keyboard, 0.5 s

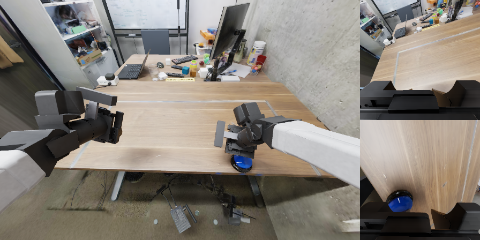R 271 455 281, 10 90 43, 23 -44 87, 60. L -248 354 279, 1 59 81, 96 21 -17, 55. Camera 532, -1 73 69, 100 1 0

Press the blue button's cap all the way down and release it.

R> d2 f20 s8 k4 l1 x1
